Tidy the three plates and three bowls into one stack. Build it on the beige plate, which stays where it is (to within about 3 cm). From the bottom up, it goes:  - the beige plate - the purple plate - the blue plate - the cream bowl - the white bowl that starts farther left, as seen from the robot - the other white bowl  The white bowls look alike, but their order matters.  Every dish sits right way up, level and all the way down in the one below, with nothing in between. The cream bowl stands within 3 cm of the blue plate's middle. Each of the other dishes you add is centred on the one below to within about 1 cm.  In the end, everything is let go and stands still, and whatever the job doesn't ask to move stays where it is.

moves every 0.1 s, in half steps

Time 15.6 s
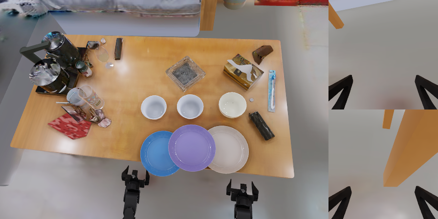C567 R570790266519552584598485487099e562769148 L431787284500548587598517490099e412769167

R500486500e500486500 L500486500e500486500
R504472500e500472500 L498470500e500472500
R504458502e500458500 L496454502e500458500
R504452496e502444500 L496446498e500444500
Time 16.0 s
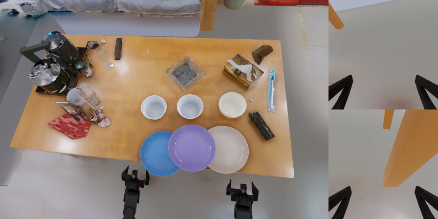C567 R570790266519552584598485487099e562768148 L431787284500549587598517490099e412768167

R504432500e502432500 L496428500e500432500
R504422500e500424500 L496420500e500424500
R500416502e498416500 L498412502e500416500
R500428502e498422500 L498424502e502422498
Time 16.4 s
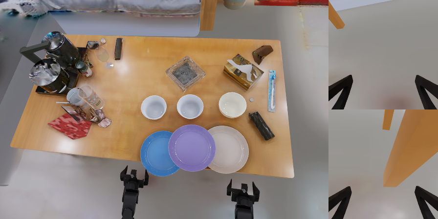C567 R569784265519552583598485487099e562765148 L431782284500550587598517490099e412765167

R502442502e498428500 L500438502e504428498
R506454501e498434500 L500450502e506434497
R506460499e498440500 L500456500e506440497
R506466499e498446500 L498462500e504446498
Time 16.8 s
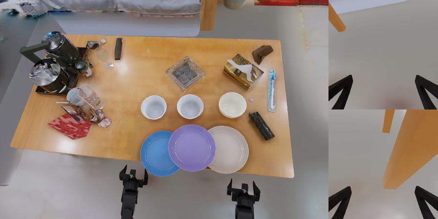C567 R569782266519551584598485487099e562762148 L431779284500548588598517490099e412762167

R506466497e500450500 L496464500e504452500
R506466497e502456500 L498466498e502458500
R508468497e500462500 L498468498e502464498
R508474497e500468500 L498472500e502470500
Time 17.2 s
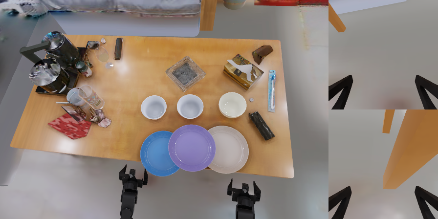C567 R569780266519551584598485487099e562759148 L431777284501548588598517490099e412759167

R506480497e500474500 L498476500e504476500
R506486497e502480500 L498484500
R506492497 L498490500
R504496500 L498494500
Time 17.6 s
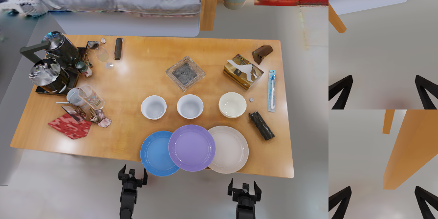C567 R569778266519551584598485487099e562757148 L431775284501548588598517490099e412757167

R504498500
R506498499 L498496500
R506498499
R506498499 L498496500
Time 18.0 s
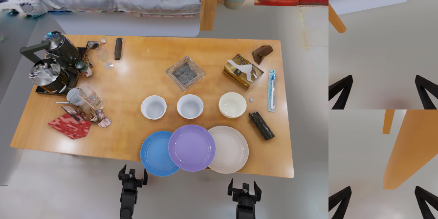C567 R569778266519551584598485487099e562757148 L431775284501548587598517490099e412757167

R504498500 L498496500
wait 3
R496496496498500504460 L497498494498500496460
R489494493495500509460 L497498488495498493460
R477484489494500515460 L493492479490498485460
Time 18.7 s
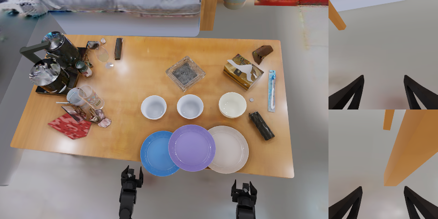C567 R568779265517556581598488487057e561757148 L430775283501552586599513491055e412757166

R468474484492500521474 L494490466486498480465
R449468478489500529490 L486488453483496476481
R438468471486500536500 L486486445478494468500
R434464468486502538500 L483484442476494469500
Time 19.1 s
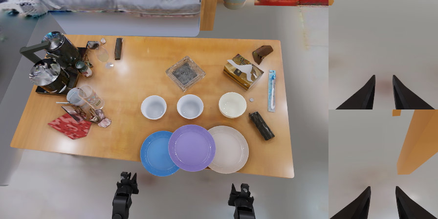C567 R559775259504569573599508487038e557758148 L429775273511565575599491493027e412757161

R438462467484502538500 L485482443478494468500
R436462467485502540500 L483482444478494466500
R440462469484502538500 L483484442476494467500
R436460471484502538500 L481484442476492469500
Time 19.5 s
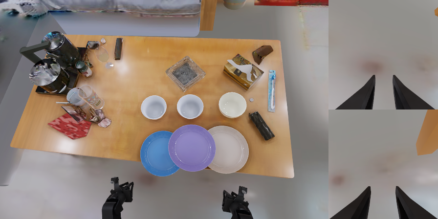C567 R546772251484579560593532482038e549760148 L426774261526574562594466502027e412758155

R439458475486504538500 L483484442476492467500
R437452477487502540500e489498513 L485486441476494467500
R439450479487502540500e506496515 L481486442476494467500
R443452480488498532500 L481486442476492467500e454482469
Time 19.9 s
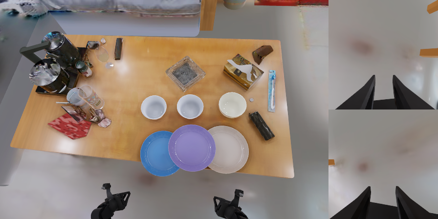C567 R534767244462579547579555472038e546760150 L424772250545575548580442516027e411758151

R445454480488500534500 L479486444476492469500e442478467
R439456481488500534500e579484517 L473492441476500481500
R457462477490494519500e585482518 L486488451479498476500
R474466487496496515500 L490488463486496480500e457478477
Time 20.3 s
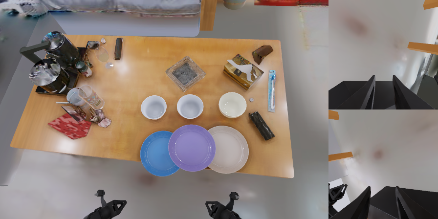C567 R523762239444573539564568463038e555759152 L421771239559572537566431530027e404755146

R471470491498496514500 L489492471488498487500e447472476
R477476497497498512500e524490513 L487496475492504497500
R484478500501498506500e532488514 L503494488496504496500
R500482502 L507496491e473484493
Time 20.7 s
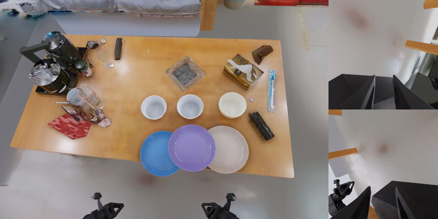C567 R518760237438570536558571461038e558758153 L419770236561571534563430534027e398752144

R504486504 L505496495e473484493
R498486504 L499500490498504504500
R498486504 L504498496
R498488504 L505498495
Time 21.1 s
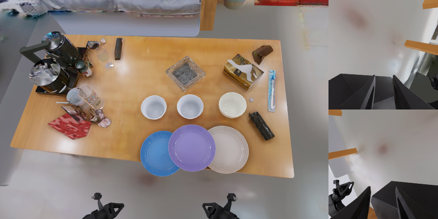C567 R519760237439570536559571461038e559757153 L419770236562571534562429534027e396751143

R498488504 L505498495
R498488504 L505498495
R498486504 L505498495
R498488504 L504498496
R500488504 L502498498
R500490502
R500490502
R500490502
R500490502 L500496498
R500490502
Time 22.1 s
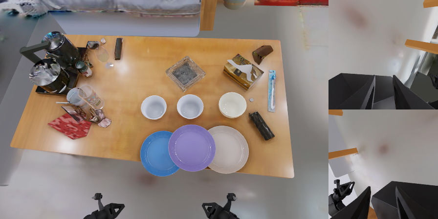C567 R519759237438570536559571462038e559757154 L420770235562571533563430534027e395751143

R500492502
R500494502
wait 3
R502484500e502484500 L500484500e500484500
R502470500e502470500 L500470500e500470500
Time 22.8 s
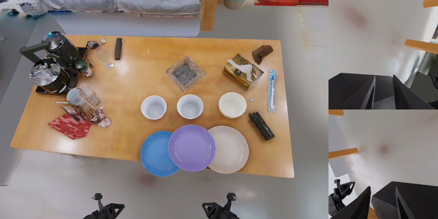C567 R519758237438570536559571462038e559757154 L420770235562571533562430534027e395750143

R502456500e500456500 L500456500e500456500
R500446500e500446500 L500446500e500446500
R500438500e500438500 L500438500e500438500
R500430500e500430500 L500430500e500430500
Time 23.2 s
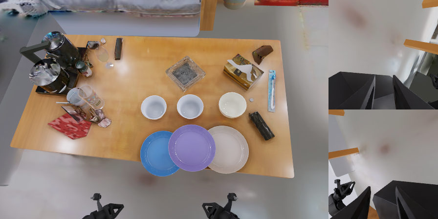C567 R519754237438570536558572462038e559754154 L419766235562571534562430534027e395747143

R502424502e500422498 L500424502e500422500
R504424504e499416494 L500422502e504416500
R504426502e497410488 L502422504e510412499
R504426502e494404483 L502422504e514406498
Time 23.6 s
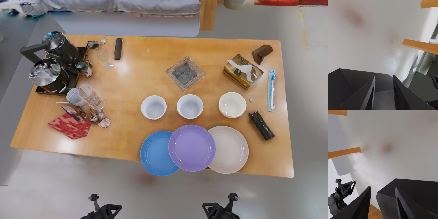C567 R518748237438569536558572462038e561751157 L419761235562571533562430535027e393744143

R502424502e487398477 L503420506e516398496
R502422502e478394470 L501420506e520392496
R500424500e468390464 L501420506e523386493
R500424498e458388455 L503418508e529382493
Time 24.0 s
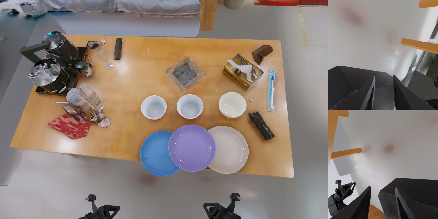C567 R519740238439570537559571462038e566745161 L419754234562572533562430536027e391739144

R498438498e450398447 L503430508e533390490
R498450500e441408442 L503442510e537398490
R500448500e438402439 L501438510e539390489
R500454498e441408440 L501444508e537396490
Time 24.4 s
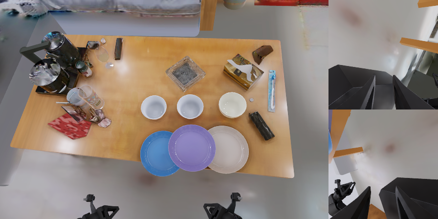C567 R519736238439570537560571464038e567741162 L419750234562572533563430534027e390736144

R500446498e441400440 L501436510e539388489
R500452498e441406440 L501442508e539394489
R500444500e438398439 L501434510e539386489
R498450498e439404441 L501440510e539392489
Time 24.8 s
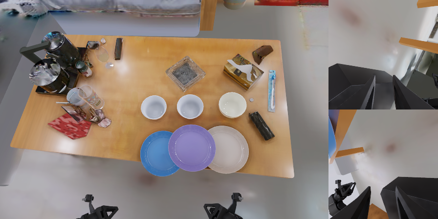C567 R519733238439570537559571463038e567738162 L419747234562572532563430535027e390733144

R500456500e438410439 L501446510e539398489
R500448498e438402439 L501438510e539390489
R500454498e441406440 L501444508e537396490
R498448498e439400441 L501436510e539388489
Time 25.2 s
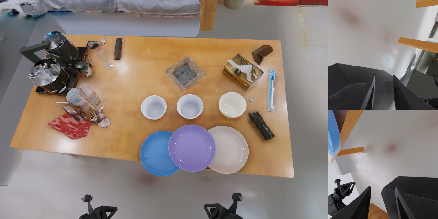C567 R519730238439570537560571463038e567735162 L419744234562572532563430535027e390730144

R500452498e441406440 L501442508e539394489
R500444498e438398439 L501434510e539386489
R498450498e439404441 L501440510e539392489
R498456500e438410439 L501446510e539398489
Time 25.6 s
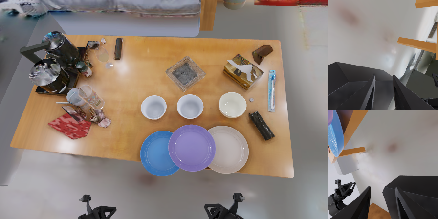C567 R519727238439570537560571464038e567732162 L419741234562572532563430535027e390727144

R500448500e438402439 L501438510e539390489
R502454498e443406440 L501444508e537396490
R500446498e440400438 L501436510e539388489
R498452496e439406441 L501442508e539394489
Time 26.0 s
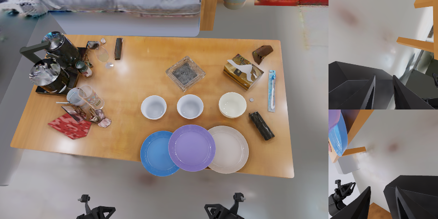C567 R519724238439570537559571463038e567729162 L419738234562572532563430535027e390724144

R500444498e438398439 L501434510e539386489
R500450498e439404441 L501440510e539392489
R500456500e438410439 L501446510e539398489
R500448500e438402439 L501440510e539390489
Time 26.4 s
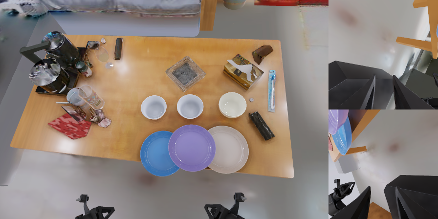C567 R519721238439570537560571464038e567726162 L419734234562572532563430534027e390721144

R500456498e441408440 L501444508e537396490
R498446498e438400439 L501436510e539388489
R500452496e441406440 L501442510e539394489
R500444498e438398439 L501436510e539386489
